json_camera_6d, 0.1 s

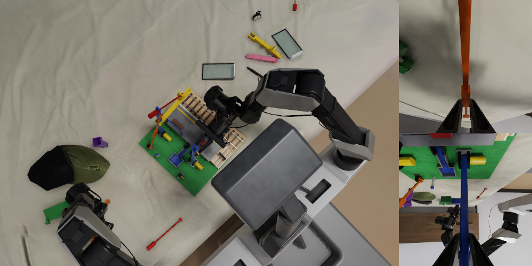R -12 59 894, -65 75 13, 73 66 -14, 12. L -361 351 959, -24 69 68, 94 33 0, 9. Camera 1060, 0 -21 -98
{"right": {"position": [-0.012, 0.059, 0.894], "rotation": [0.189, 0.000, 0.982, 0.735, 0.664, -0.142], "gripper": 0.012}, "left": {"position": [-0.361, 0.351, 0.959], "rotation": [0.227, -0.644, 0.731, 0.943, 0.332, 0.000], "gripper": 0.009}}

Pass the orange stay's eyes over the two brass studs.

{"right": {"position": [-0.012, 0.059, 0.894], "rotation": [0.188, 0.000, 0.982, 0.734, 0.664, -0.141], "gripper": 0.000}, "left": {"position": [-0.340, 0.332, 0.947], "rotation": [0.187, -0.709, 0.680, 0.943, 0.322, 0.077], "gripper": 0.000}}
